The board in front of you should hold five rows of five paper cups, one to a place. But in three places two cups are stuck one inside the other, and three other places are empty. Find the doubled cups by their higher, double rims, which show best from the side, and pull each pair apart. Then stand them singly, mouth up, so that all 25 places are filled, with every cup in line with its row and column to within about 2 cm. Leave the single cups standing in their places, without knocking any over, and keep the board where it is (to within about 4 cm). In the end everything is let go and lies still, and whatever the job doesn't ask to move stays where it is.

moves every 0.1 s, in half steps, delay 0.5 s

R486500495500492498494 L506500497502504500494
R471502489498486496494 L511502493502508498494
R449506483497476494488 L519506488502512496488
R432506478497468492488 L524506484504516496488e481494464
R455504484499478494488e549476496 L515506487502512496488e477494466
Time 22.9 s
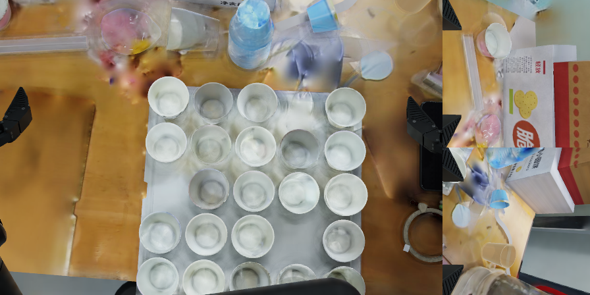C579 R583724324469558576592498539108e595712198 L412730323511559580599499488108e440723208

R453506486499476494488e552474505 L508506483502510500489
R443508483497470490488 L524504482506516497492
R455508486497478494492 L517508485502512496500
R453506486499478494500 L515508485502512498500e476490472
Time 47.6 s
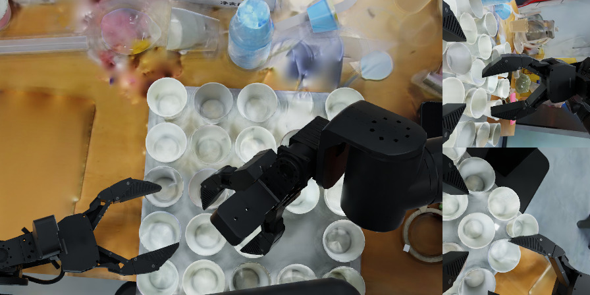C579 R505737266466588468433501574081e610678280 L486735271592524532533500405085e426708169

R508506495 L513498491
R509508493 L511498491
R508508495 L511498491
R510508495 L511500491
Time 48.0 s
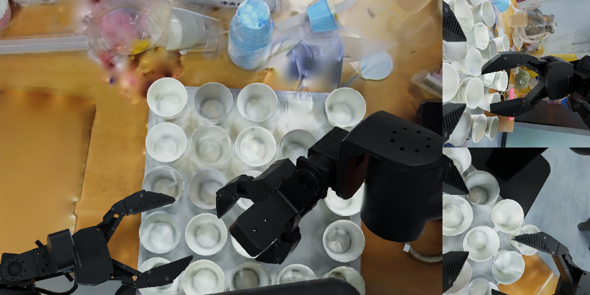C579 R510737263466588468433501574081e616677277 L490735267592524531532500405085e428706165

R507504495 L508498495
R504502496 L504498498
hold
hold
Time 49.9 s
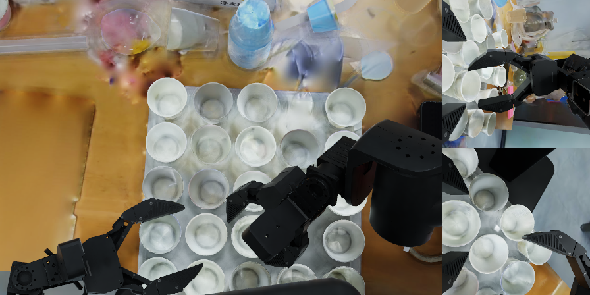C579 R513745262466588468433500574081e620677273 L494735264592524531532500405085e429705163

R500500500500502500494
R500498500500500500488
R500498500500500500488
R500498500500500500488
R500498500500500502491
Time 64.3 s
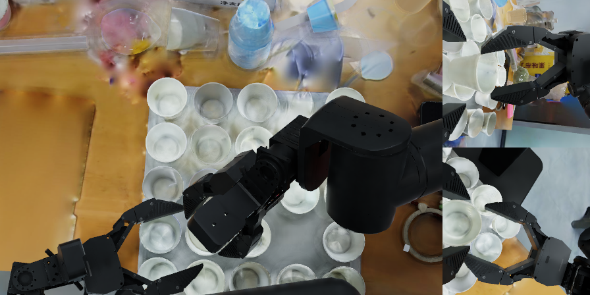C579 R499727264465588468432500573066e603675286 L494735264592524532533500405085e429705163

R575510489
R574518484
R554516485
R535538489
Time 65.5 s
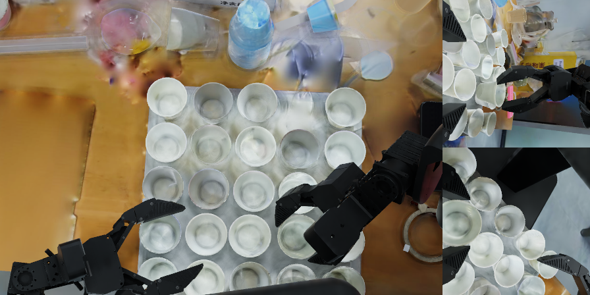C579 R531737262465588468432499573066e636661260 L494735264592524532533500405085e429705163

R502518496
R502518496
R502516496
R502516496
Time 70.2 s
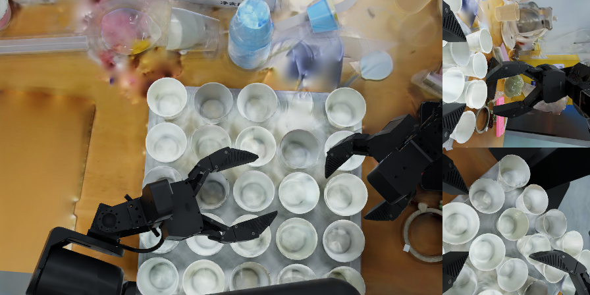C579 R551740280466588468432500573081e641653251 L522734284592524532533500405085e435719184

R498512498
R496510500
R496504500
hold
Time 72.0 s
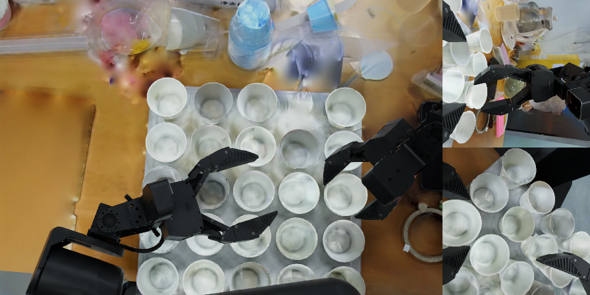C579 R551746279466588468432501573067e640655253 L522734284592524532533500405085e435719184

R500422504
R493408511
R487404513
R466434523
R449466532
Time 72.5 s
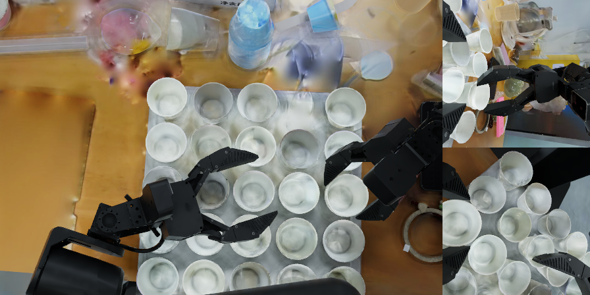C579 R551742279466588467432501573067e641654252 L522734284592524532533500405085e435719184

R432486522
R426494518
R425498511
R455498508
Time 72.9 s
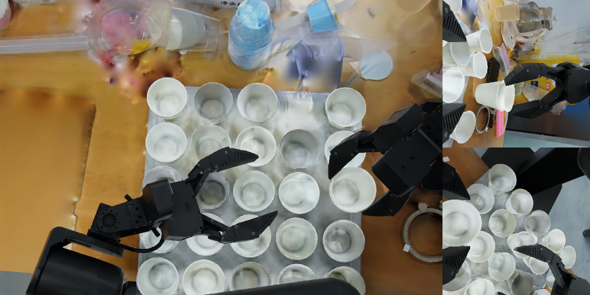C579 R549726280466588467432502574067e641651252 L522734284592524532533500405085e435719184

R460498500e478530524
R456500496e473534528
R451498488
R463498491
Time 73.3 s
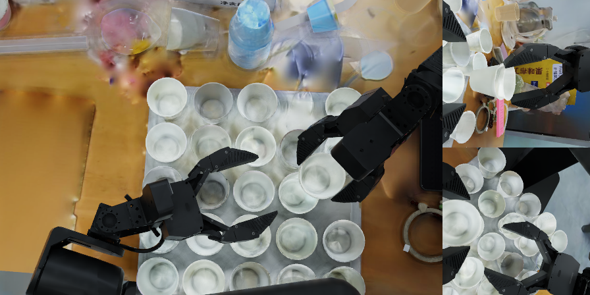C579 R536723284466588467432502574067e635657262 L522734284592524532533500405085e435719184

R470498495
R478498496
R482498494
R484498495
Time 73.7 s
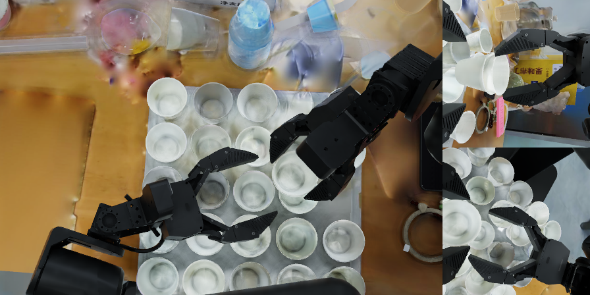C579 R527723284466588467432501574067e629663269 L522734284592524532533500405085e435719184

R486498495
R486500495
R486500495
R486498495
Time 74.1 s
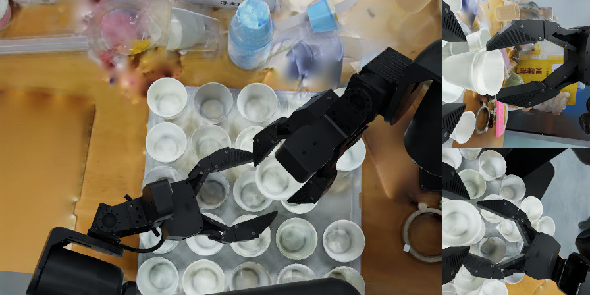C579 R521723283466588467432501573067e625666273 L522734284592524532533500405085e435719184

R492498497
hold
hold
hold
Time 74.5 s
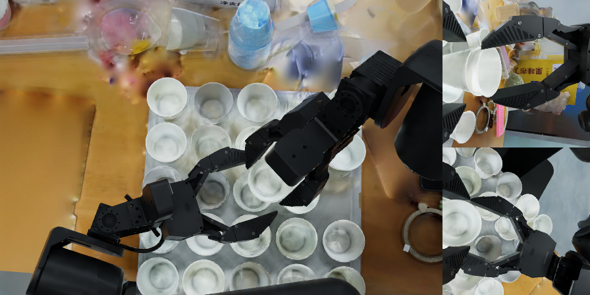C579 R519723282466588467432501573067e623667275 L522734284592524532533500405085e435719184

hold
L500500502500500500494
L498500504500500500494
L500500502500500500488
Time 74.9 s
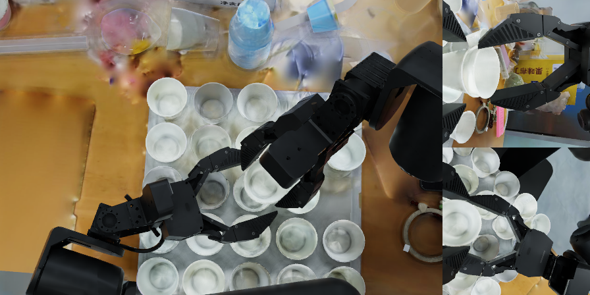C579 R517723281466588467432501573067e622667276 L522734284592524532533500405085e435719184

L500500502500500500488
L500500500500502500488
L500500500500502500488
L500500498500500500488
L500500498500500500488
R500490500 L500500500500500500488
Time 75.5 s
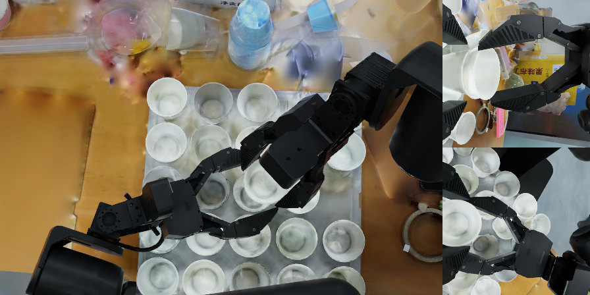C579 R517723281466588468432501573067e622667276 L522734284592524532533500406076e435719184

R500478500 L500500500500500500491
R498450502 L500500500500500500494
R498432502 L500500500500500500494
R514430503 L500500500500500500494e488498505
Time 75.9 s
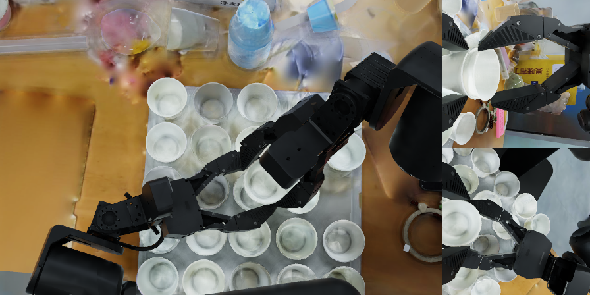C579 R517723281466588468432501573067e622667276 L522734284592524531532500405061e435719185

R532436503 L500500500500500500504e488498505
R554462503
R566486502
R572498498
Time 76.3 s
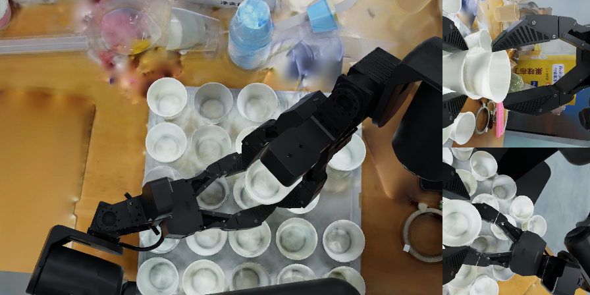C579 R518717281466588467432502573067e622665277 L522734284592524531532500405057e435719185

R571510496
R571522496
R571528494
R548522498
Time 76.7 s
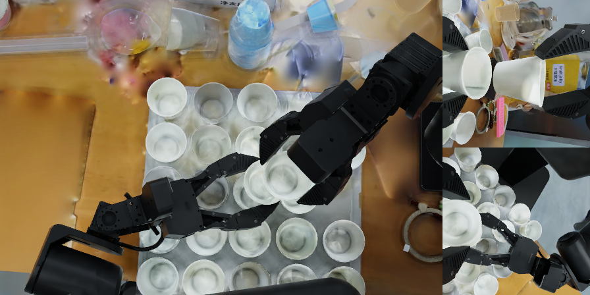C579 R525707281466588468431500573067e628659272 L522734284592524531532500405057e434718185

R536536499
R536554499
R543564496
R529542495
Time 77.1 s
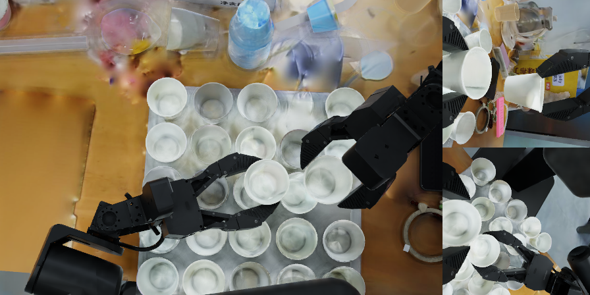C579 R539709280466588468431500572067e638653259 L522734284592524531532500405057e434718185

R516546495
R512562501
R514574495
R508554495
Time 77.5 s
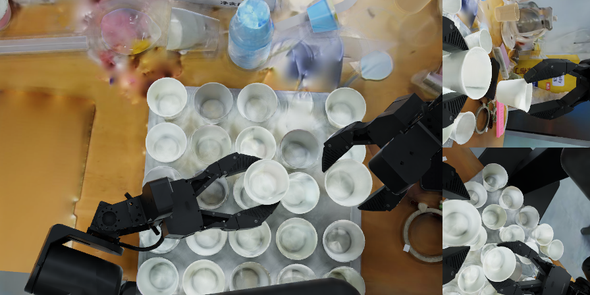C579 R546717280466588468431499573067e641649251 L522734284592524531532500405057e434718185

R505548494
R502548498
R503548494
R500540496
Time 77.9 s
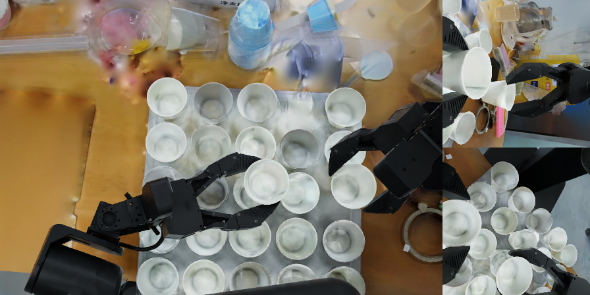C579 R550728280466589469432500573067e642650250 L522734284592524531532500405057e434718185

R500532498
R502522498
R502518498
R500516498
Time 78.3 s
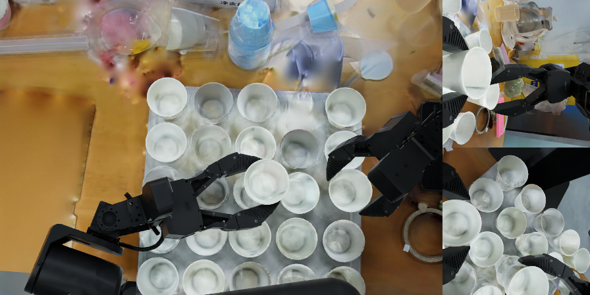C579 R551738280466589468432500573067e641653251 L522734284592524531532500405057e434718185

R500516498
R502514498
R502514500
R500516500
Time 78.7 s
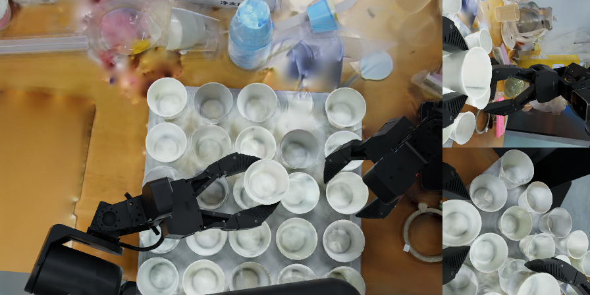C579 R551744280466588468432500573067e640656252 L522734284592524531532500405057e434718185

R500510498
R502504498
hold
hold
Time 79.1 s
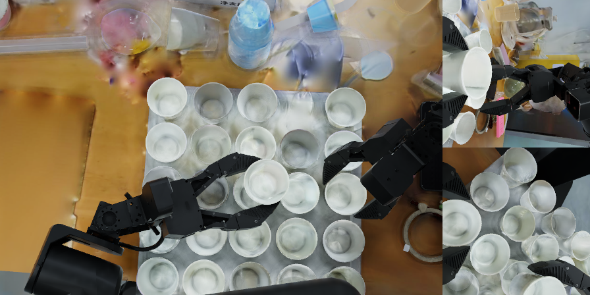C579 R551747280466588468432500573067e640657253 L522734284592524531532500405057e434718185

hold
R502502500502500500514
R500500500502500500514
R500484498500500500511
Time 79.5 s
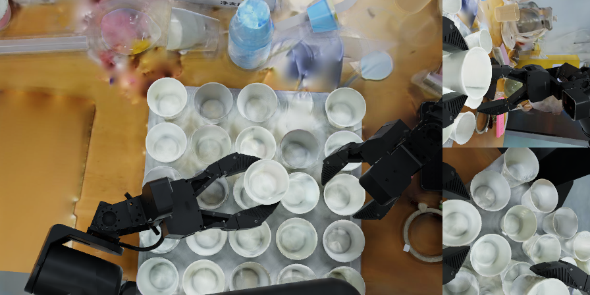C579 R551748280466588468432500573067e640658253 L522734284592524531532500405057e434718185

R500468498500500500505
R498434504
R493406505
R475392510
R457392512
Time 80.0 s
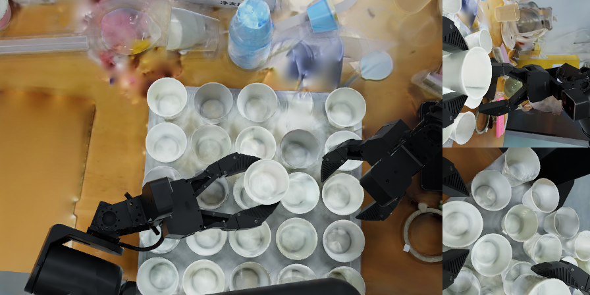C579 R551748279466588468432500573077e640657253 L522734284592524531532500405057e434718185

R441420511
R433450510
R429462504
R451474504
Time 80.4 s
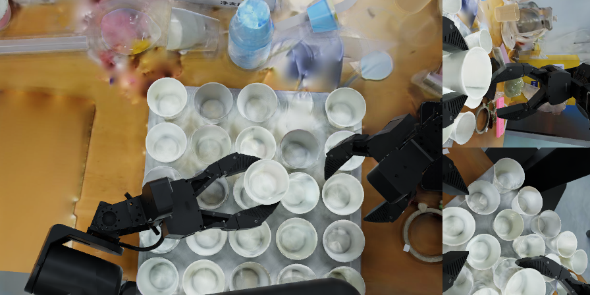C579 R550734279466588467432502573080e641653251 L522734284592524531532500405057e434718185

R447486503
R435494506
R428494502e445558557
R450496502e459544536
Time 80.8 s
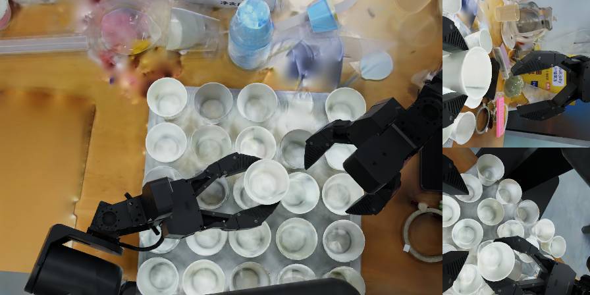C579 R539720280466588468433501574080e638655258 L522734284592524531532500405057e434718185

R462508501
R470520503
R472524500
R478520500
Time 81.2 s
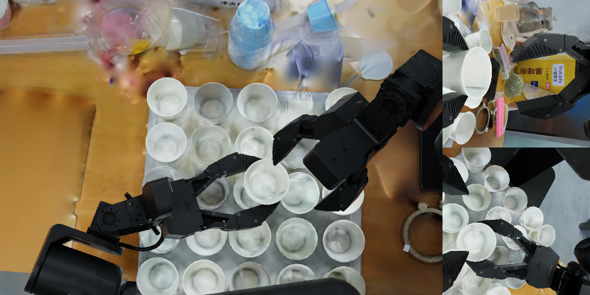C579 R528718281466589468432501574080e631662268 L522734284592524531532500405057e434718185

R486514503
R494514501
R498514502
R498514500
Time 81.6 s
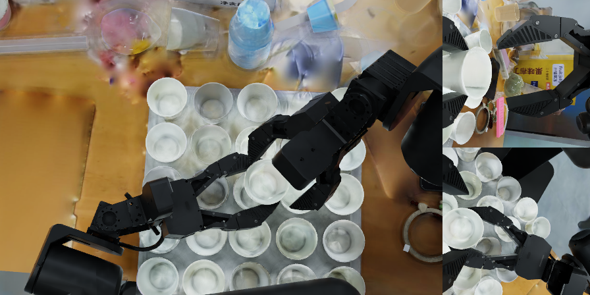C579 R520720281466589468432500573080e624668273 L522734284592524531532500405057e434718185

R498514502
R498514502
R498514502
R498508500
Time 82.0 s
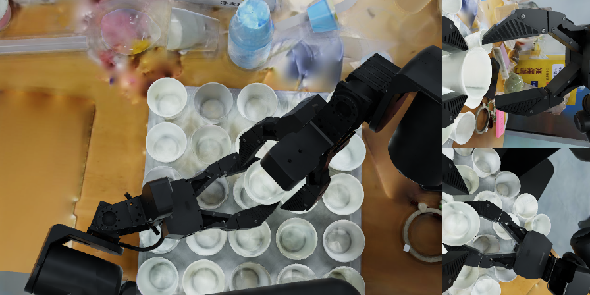C579 R518723281466588468432500573080e622671275 L522734284592524531532500405057e434718185

hold
hold
hold
hold
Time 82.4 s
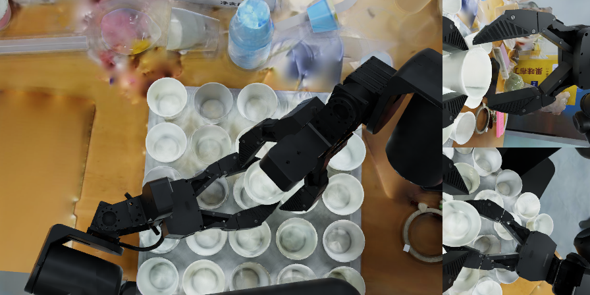C579 R517726281466589468432500573080e622671274 L522734284592524531532500405057e434718185

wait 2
R500500500500500500494
R500500500500500500494
R500500500500500500488
R500500500500500500488
R500500500500500500488
R500500500500500500492
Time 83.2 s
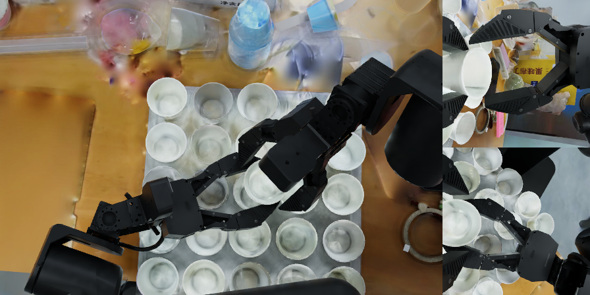C579 R517727282466589468432500573079e622672274 L522734284592524531532500405057e434718185

R500500500500500500494
R500500500500500500494
R500500500500500500494 L500500500500500500529
R500500500500500500504 L500500500500500500529
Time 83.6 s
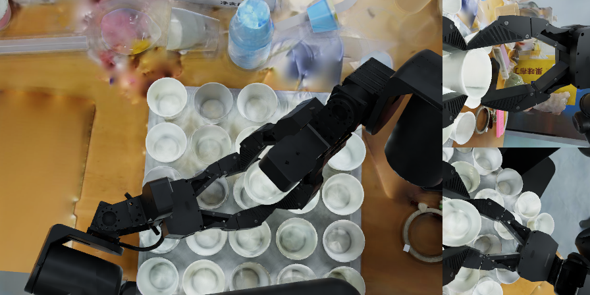C579 R517727282466589468432500573068e622672274 L522734284592524531532500405057e434718185

R510500503 L500500500500500500523
R519500508 L500500500500500500509
R542500520
R559498531
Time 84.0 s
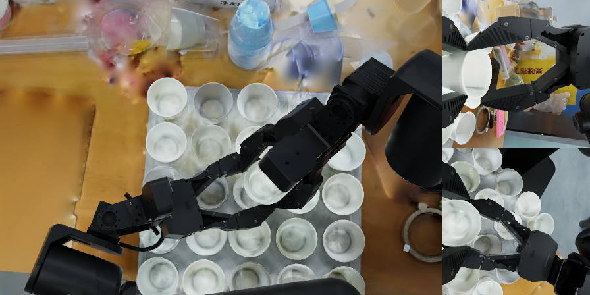C579 R517727282466589468432500573067e622672274 L522734284592524531532500405060e434718185

R560500549
R551500561
R545500560
R530498565
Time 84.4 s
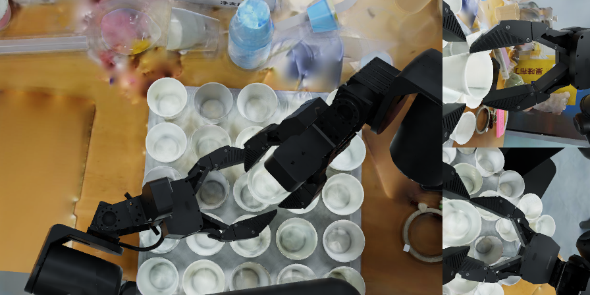C579 R520727282466588468431500573067e624670273 L522734284592524531532500405085e434718185

R518498572
R509496577
R505504577
R499512576
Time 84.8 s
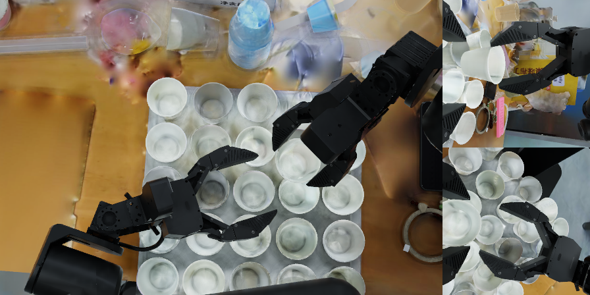C579 R530727291466588468431500572067e629667269 L522734284592524531532500405085e434718185

R497512558
R498532540
R499554532
R500550518
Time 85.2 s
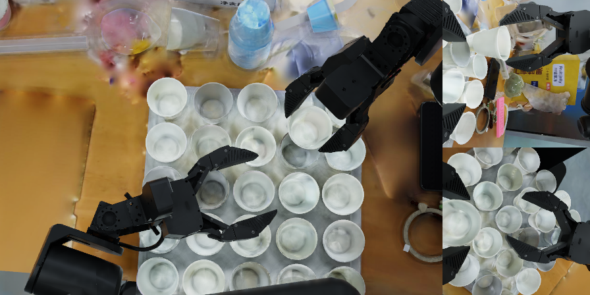C579 R534727305466588468431500573067e626667271 L522734284592524531532500405085e434718185

R501544506
R502540502
R502540498
R502532500
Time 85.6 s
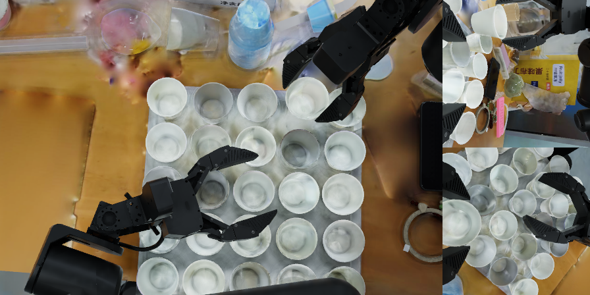C579 R533732316466589469432499573067e621671275 L522734284592524531532500405085e434718185

R502526500
R502520500
R502516500
R502514500
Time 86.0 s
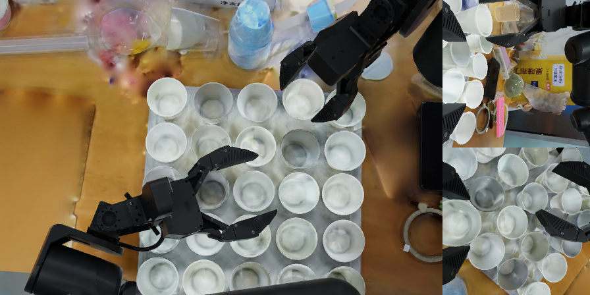C579 R533741317466589469432500573067e619674276 L522734284592524531532500405085e434718185

R502514500
R502514500
R502516502
R500510502
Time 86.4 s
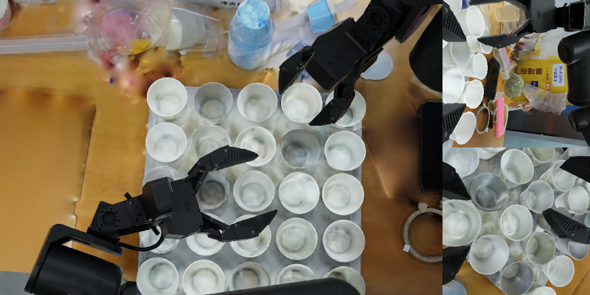C579 R533746317466589468432500573067e618676276 L522734284592524531532500405085e434718185

R500504500
hold
hold
hold
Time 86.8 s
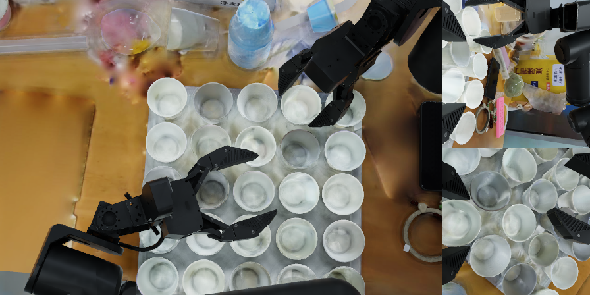C579 R534749317466589468432500573067e617677276 L522734284592524531532500405085e434718185

hold
R502500500500500500515 L484498499
R502500500500500500515 L470494495
R502488502500500500512 L449492491
R502476502500500500506 L435488490
R500472502 L434492492
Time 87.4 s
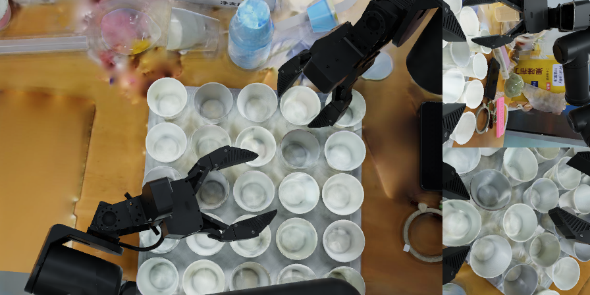C579 R533749317466588468432500573067e617677276 L522734284592524531532500405085e433718185

R504460500 L436490492
R510446499 L433490490
R512438501 L427490489
R508458503 L450494494
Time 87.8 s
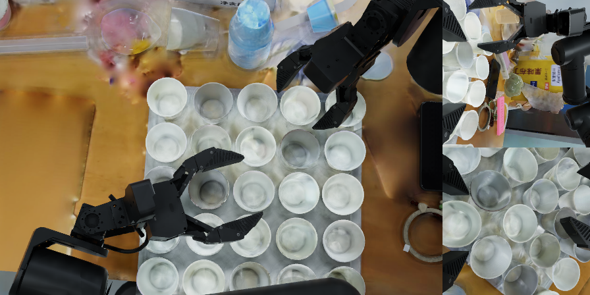C579 R534749317466588468432500573080e617677276 L514733283592524531532499405085e430716183

R526466496 L450494494
R547462486 L439490489
R559456487 L426492491
R539470491 L452496494e497492490
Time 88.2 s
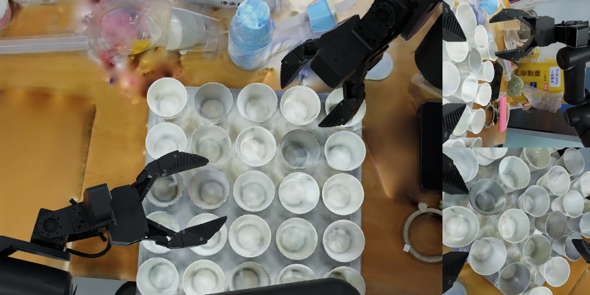C579 R535740316466588468432501573081e620674275 L501730281592524531532500405085e425713179

R543480490 L452494494e499494490
R556480481 L441490491
R570478480 L426490491
R547484486 L450496496
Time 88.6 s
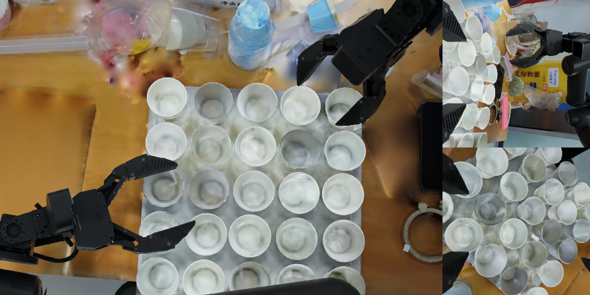C579 R542733315466588468432500573081e625669272 L489728279592523531532500405085e421709177

R543488488 L456496496
R543488486 L455492492
R545488490 L454494494
R535490491 L464496495
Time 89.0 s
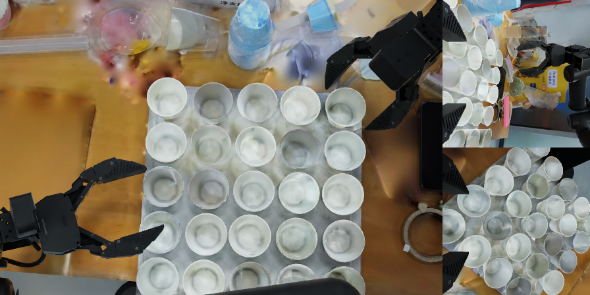C579 R552728312466588468432500573081e631664266 L478726277592523531532500405085e419707175

R529492493 L472498496
R521494494 L478498498
R516494495 L482498498
R514494497 L484498497
